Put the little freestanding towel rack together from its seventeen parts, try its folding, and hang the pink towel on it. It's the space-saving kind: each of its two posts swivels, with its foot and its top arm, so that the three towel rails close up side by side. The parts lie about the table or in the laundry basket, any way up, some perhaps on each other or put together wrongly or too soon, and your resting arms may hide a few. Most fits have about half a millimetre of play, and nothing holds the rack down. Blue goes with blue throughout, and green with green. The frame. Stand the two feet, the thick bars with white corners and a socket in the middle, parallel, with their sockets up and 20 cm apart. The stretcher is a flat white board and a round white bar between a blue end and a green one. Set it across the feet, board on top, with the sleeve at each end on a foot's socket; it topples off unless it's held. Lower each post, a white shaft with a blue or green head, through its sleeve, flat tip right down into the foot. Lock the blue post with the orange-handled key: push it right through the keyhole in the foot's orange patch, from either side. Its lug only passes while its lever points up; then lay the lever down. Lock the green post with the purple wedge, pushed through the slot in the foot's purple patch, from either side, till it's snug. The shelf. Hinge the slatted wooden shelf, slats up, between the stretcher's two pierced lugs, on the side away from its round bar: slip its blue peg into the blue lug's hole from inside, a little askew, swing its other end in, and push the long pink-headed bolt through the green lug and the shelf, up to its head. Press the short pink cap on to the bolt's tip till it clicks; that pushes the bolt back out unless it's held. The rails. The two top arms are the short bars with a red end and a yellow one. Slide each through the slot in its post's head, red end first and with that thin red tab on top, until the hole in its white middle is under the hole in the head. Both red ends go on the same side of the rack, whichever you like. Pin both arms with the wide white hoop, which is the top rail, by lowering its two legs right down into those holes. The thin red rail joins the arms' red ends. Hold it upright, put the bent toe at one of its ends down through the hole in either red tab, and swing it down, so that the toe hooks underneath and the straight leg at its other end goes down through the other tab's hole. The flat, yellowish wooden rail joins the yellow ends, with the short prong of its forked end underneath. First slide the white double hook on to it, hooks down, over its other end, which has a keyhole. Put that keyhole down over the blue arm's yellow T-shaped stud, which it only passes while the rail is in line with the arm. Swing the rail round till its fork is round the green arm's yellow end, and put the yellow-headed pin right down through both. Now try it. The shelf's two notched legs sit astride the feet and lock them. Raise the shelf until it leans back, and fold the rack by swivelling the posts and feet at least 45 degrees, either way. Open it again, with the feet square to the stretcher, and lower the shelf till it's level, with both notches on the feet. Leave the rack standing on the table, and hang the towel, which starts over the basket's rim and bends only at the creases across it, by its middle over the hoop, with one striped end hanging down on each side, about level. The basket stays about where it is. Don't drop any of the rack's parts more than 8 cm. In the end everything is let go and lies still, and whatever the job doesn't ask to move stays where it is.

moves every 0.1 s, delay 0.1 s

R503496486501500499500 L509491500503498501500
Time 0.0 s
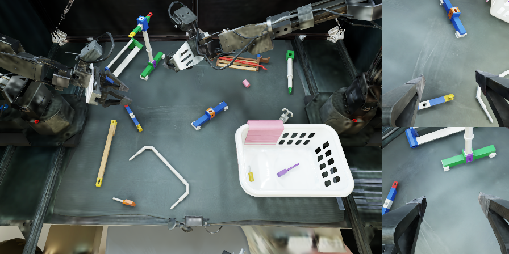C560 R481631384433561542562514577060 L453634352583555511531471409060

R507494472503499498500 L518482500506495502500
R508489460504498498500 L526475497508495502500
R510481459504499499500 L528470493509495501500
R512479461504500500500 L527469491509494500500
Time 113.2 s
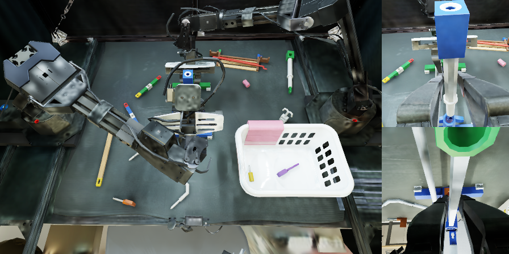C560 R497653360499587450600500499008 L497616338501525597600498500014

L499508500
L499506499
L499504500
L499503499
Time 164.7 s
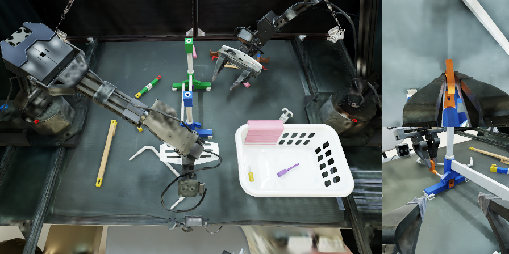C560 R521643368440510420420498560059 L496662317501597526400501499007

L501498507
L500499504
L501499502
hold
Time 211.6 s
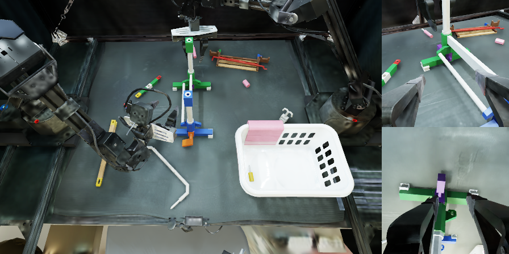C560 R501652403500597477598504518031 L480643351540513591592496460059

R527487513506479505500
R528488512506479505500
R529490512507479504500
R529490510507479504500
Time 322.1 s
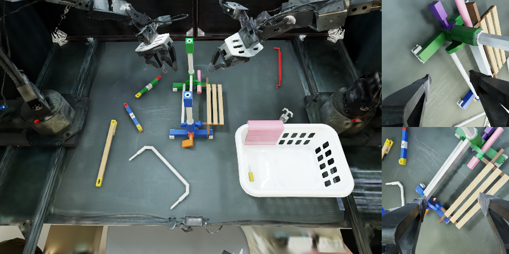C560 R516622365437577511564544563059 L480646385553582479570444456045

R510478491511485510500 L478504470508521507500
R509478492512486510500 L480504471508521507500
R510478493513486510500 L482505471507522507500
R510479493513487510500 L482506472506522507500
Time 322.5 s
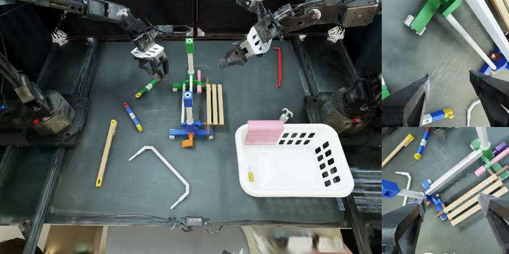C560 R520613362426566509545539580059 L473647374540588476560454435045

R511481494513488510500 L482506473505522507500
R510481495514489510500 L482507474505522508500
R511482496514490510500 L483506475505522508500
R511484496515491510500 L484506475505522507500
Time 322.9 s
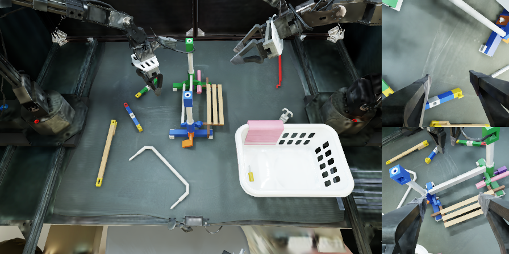C560 R525605360416554507526527593059 L468648364525593472544463418045

R512485497515492510500 L486505477505522507500
R512485498516493510500 L486505478505522507500
R513486499516494509500 L486505480504522507500
R513487499516495509500 L487505482504522507500
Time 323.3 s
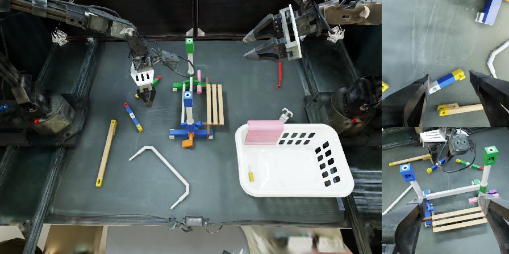C560 R531597359409540507512509599059 L463650356510596473523471407045

R507494500509497505500 L487506485505522508500
R500500501503499502500 L488505486506522507500
R496504502 L489505487506522507500
R496505501 L489505489506521508500
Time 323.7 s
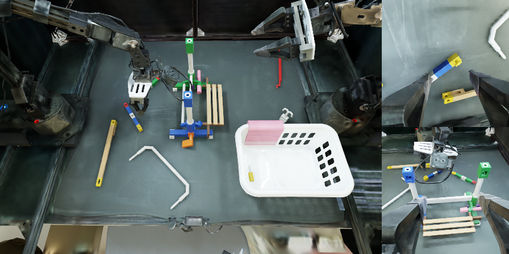C560 R534593358406532508507497600059 L458651349495597477499477403045

R496506502 L490505491506521508500
R495506501 L490504492507521507500
R496506501 L492503493508522507500
R497503501 L493503494508522507500
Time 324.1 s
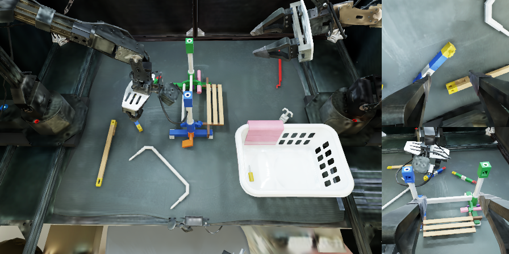C560 R534594359406532508508498600059 L454652345482598488476484404045

L495503496508521507500
L496503497508520507500
L498502498509520507500
L500502498510521506500
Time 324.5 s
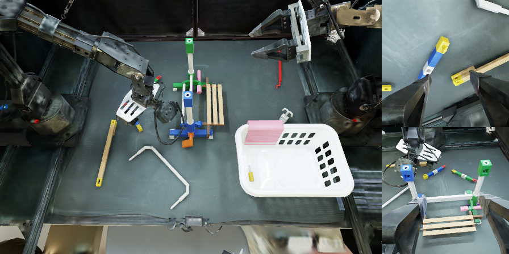C560 R533595359406533508508498600059 L452652343473596502453489412045

L502502498511521506500
L503501498511521506500
L505500498511520506500
L506499498511519505500
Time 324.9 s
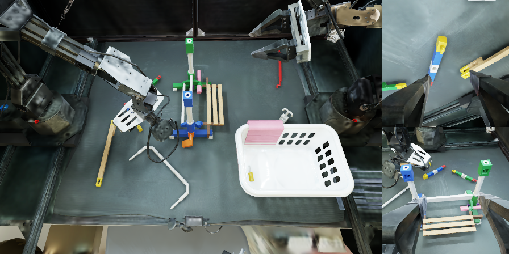C560 R533595359406533508508498600059 L453652342470593521433495426045

L504499499508513503500
L505499498507512503500
L505499499508512503500
L506498498508513503500
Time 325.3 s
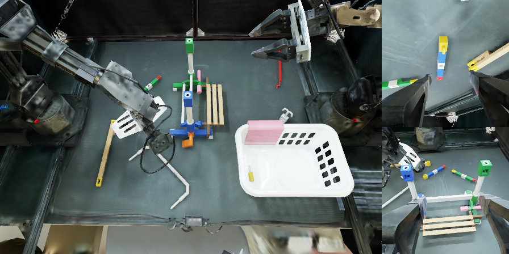C560 R533595359406533508508498600059 L454652340471589535421498438045

L504499499505508503500
L502500501503504501500
L502500504
L501501503
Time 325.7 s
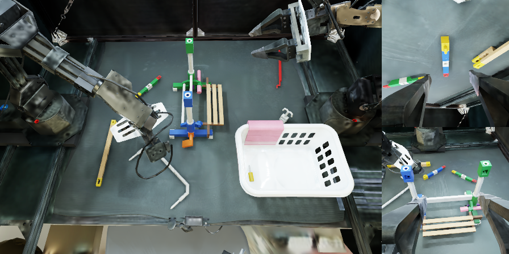C560 R533595359406533508508498600059 L455651339473587541416499446045

L501501503
L500501502
hold
hold
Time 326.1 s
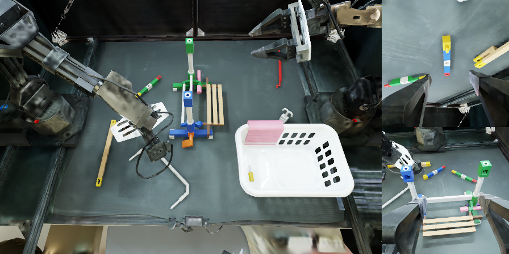C560 R533595359406533508508498600059 L455651340473587542416500446045

hold
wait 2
L496514507500500501490
L493524512500499500490
L490527514500500500493
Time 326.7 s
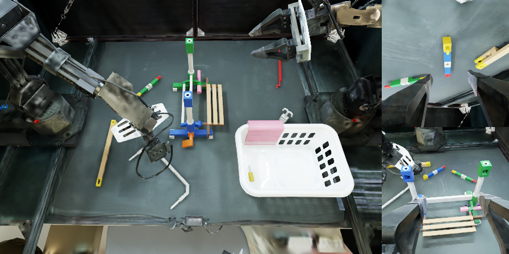C560 R533595359406533508508498600059 L455653340473586542415500447039

L490524514
L491520512
L493517510
L494514509
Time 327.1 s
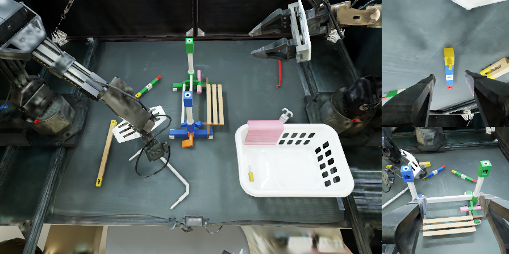C560 R533595359406533508508498600059 L453661344474587542415500448035

L494512508
L495508506
L495507505
L495508506
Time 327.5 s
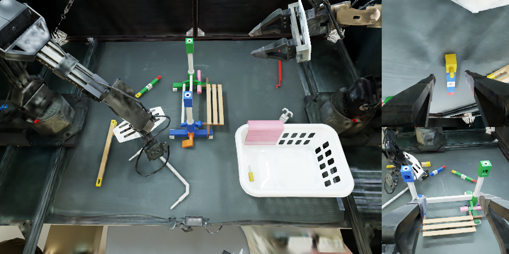C560 R533595359406533508508498600059 L452664346474587542415500448035

L495509506
L494509507
L495507506
L496504505
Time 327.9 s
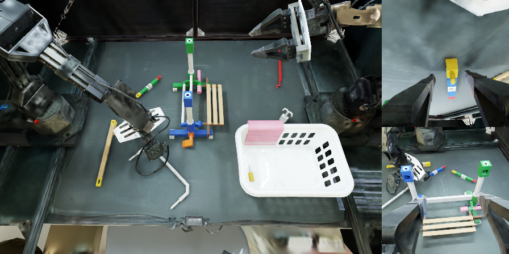C560 R533595359406533508508498600059 L451667347474587542415500448035

L496502503
L496502503
L496502503
L496502502
L497501503
L498500501
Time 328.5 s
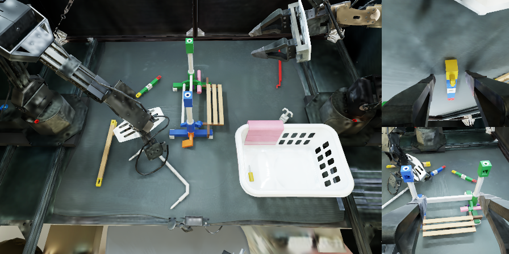C560 R533595359406533508508498600059 L451668348474587543415500447035

hold
hold
hold
hold
L501500500500500500466
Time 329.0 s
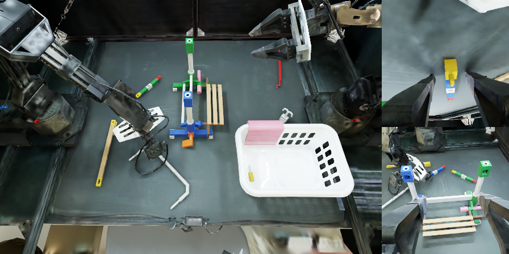C560 R533595359406533508508498600059 L450668348473586543415500447035

L501500500500500500466
L501500500500500500480
L501500500500500500490
L500500500500500500490
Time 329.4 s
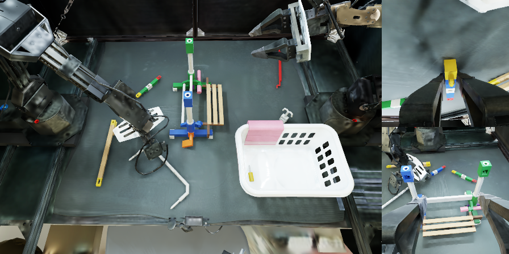C560 R533595359406533508508498600059 L450668348473586543415500447012

L501500500500500500490
hold
R496508513503505500474 L501491500
R491515526505509500474 L501482500
R488521534507511499485 L502476499
R493519524505508498500 L504480498
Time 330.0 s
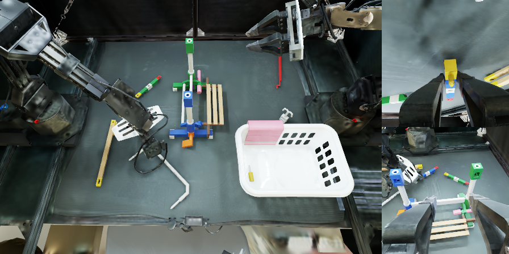C560 R531596364406532515514495599035 L450665348472586543416499446011

R489516523507506500500 L503475498
R483516525510505503500 L504466498498503499490
R483516524509504503500 L503466498498503499490
R479511516510499504500 L505474497495508499490
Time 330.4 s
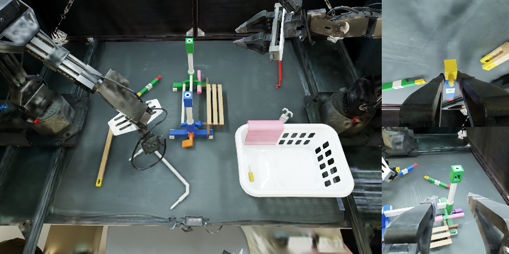C560 R525601373408528526524487596034 L450656348472586543415499447011

R484507508509496502500 L505486497495507499490
R477504505512493504500 L506489497494509499490
R477502504510494505500 L505491498494509499490
R470502499509491507500 L507490497493513499490
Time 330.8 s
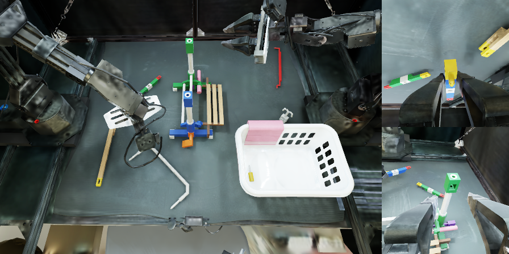C560 R517604377406521525521478595034 L451652348475588541410495456012

R466502494508487508500 L506490497492516499490
R473500494506489507500 L504492497493513499490
R475505489504486506500 L503492498493514499490
R473509482502483506500 L503493497492516500490
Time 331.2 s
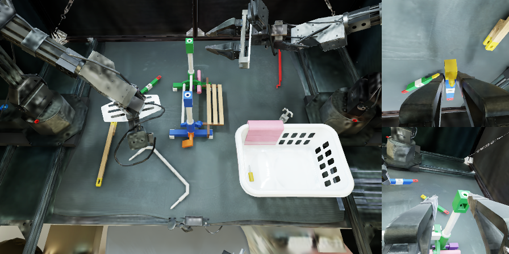C560 R506606375402513514510471595034 L453649347482591537404493472012

R481505486502487505500 L502494498494512499490
R485508483500486504500 L503494497494513499490
R484512478499482503500 L504493496493517499490
R486517474497479503500 L505491496493521498490
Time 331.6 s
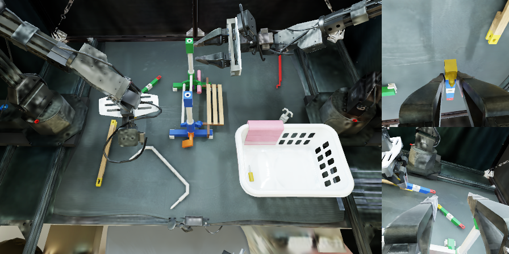C560 R499611369400509495493471595034 L454647346488594532401491490012

R490520472496479502500 L505491496493521498490
R495521472494479502500 L505490496494521497490
R499520472493479501500 L505490495494521497490
R504520473492479500500 L505490495495522497490
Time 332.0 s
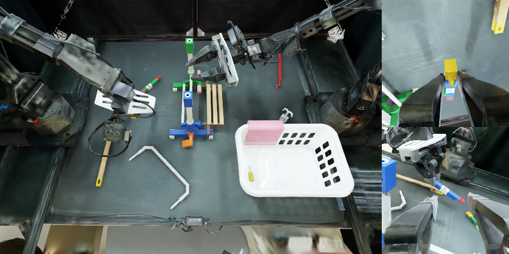C560 R495620359405506469469477592034 L456643345498596527402493518012

R507521474492480499500 L505490496495522496490
R511520475491480498500 L504490496496521496490
R514518476491481497500 L505490495496521496490
R517517478490481496500 L505490495497522496490
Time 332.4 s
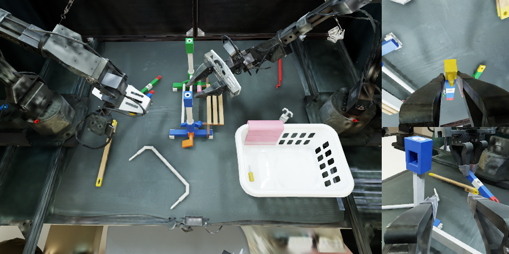C560 R497629349416504446446488583034 L458640344509597521410498544012

R519516480489482496500 L504490495498522495490
R514509487493488498500 L503489495498521495490
R508500494497495500500 L503489495499521495490
R503495499 L504488495500521494490
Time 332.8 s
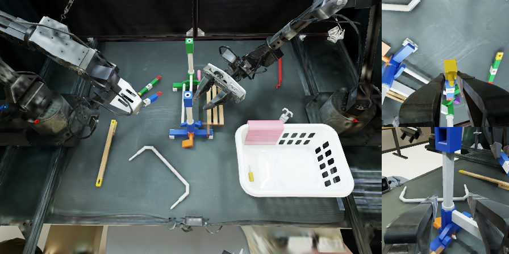C560 R502636343427502431431500573034 L459636342519597515426504567012

R502494500 L504489494500522494490
R502494501 L503489495501522494490
R502494500 L503488495501521493490
R501495500 L503489495502520493490
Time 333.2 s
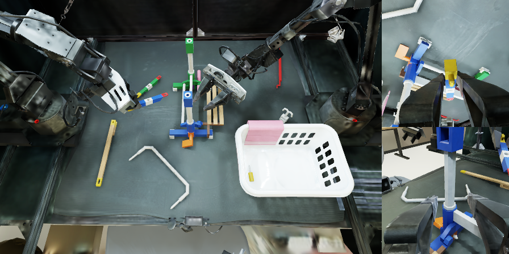C560 R502636343428501431431500572034 L460631341529595510448507585012

R501495500 L503488496503520493490
R502496500 L503488495504521493490
R502498500 L503488495504520492490
L504489495505520492490
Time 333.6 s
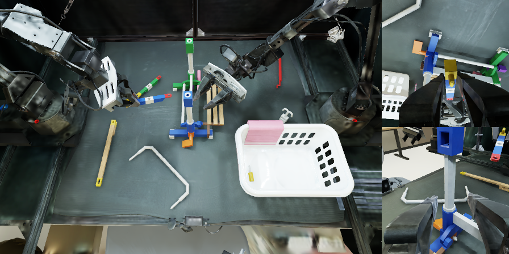C560 R502635343428501431431499572034 L461626340540592505472507596012

L504488496505520492490
L507492496504514494490
L509495498502508496490
L510498498502506498490
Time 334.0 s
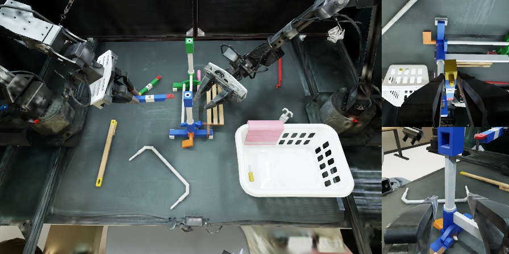C560 R503635343428501431431500572034 L463622339548587501493503600012

L511499498502505499490
L512497498501504498490
L512497497501504498490
L512496497501503498490
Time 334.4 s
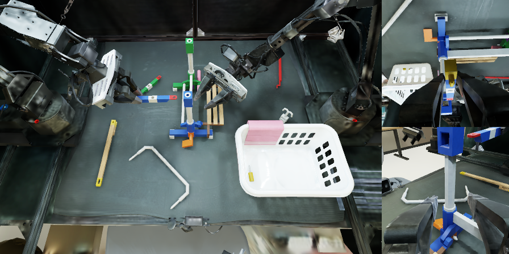C560 R503635343428501431431500572034 L465622339550587500499501600012

L509497497
L507498498
L505498498
L505498498
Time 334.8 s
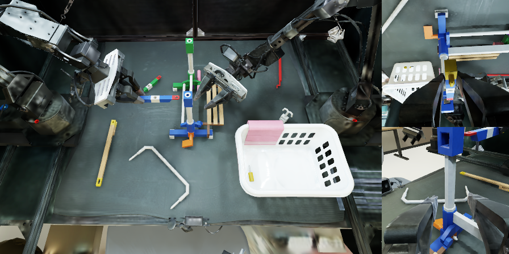C560 R503635343428501431431500572034 L467621338550586500500500600012

L505498498
L505498498
L503498499
hold
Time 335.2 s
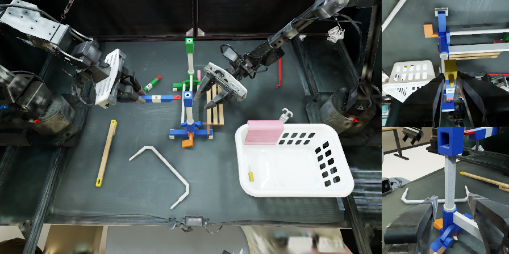C560 R503635343428501431431500572034 L468621338551586500501500600012

hold
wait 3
R493500492
R488500487
R485500484500500499500
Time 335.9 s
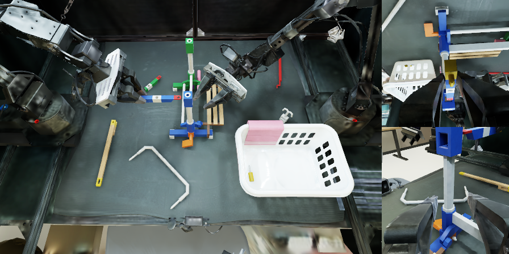C560 R502634343427501432432500573034 L468621338551586500501500600012

R485500485
R486500489
R490500493
R491501495
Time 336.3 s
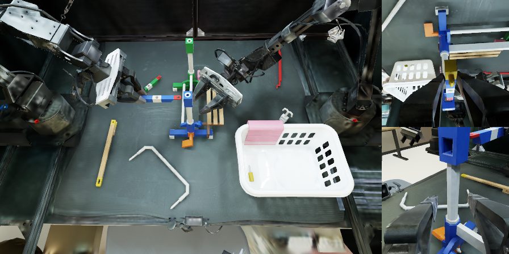C560 R498634338427501432432501573034 L468621338551586500501500600012

R491502494
R490503493
R490503493
R490503492
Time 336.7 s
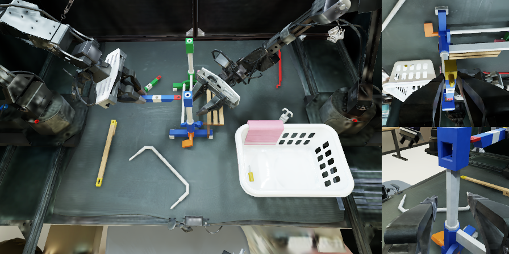C560 R496634337427501432432500573034 L468621338551586500501500600012

R492503494
R494503496
R496502499
R496503498
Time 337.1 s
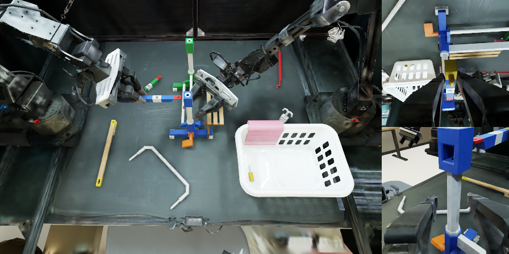C560 R495634336427501432432500573034 L468621338551586500501500600012

R496503498
R496503498
R497502498
R499501498
hold
